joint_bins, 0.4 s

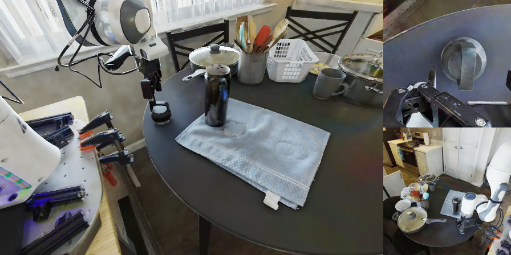R joints 3 21 13 -152 -34 171 84, 371 154 104, 0 0 -100, 57 82 0, 88. Camera 226 -408 482, 32 65 -69, 87 -49 -5

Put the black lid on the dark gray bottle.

136 137 117 133 121 134 134 154
